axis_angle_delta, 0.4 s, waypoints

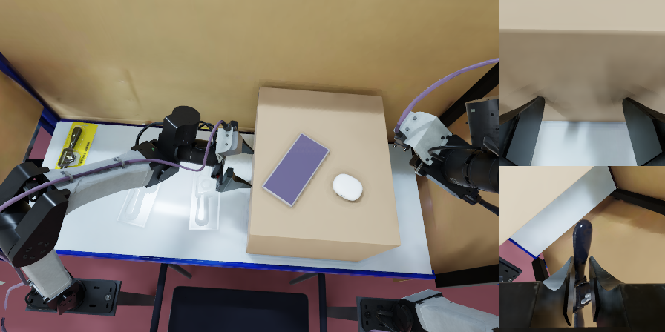R 250 -351 330, 50 8 -86, 77 -50 40, 15. L 312 -4 150, 0 -96 -26, -100 0 0, 87. Camera 1 -5 860, 40 0 -91, 6 -100 3

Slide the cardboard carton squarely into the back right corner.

right position: -0.8 2.7 0.0; rotation: -0.09 -0.14 0.99 3.8; gripper: 0.0
left position: -0.6 -8.5 0.8; rotation: -0.66 -0.66 -0.36 3.0; gripper: 8.7
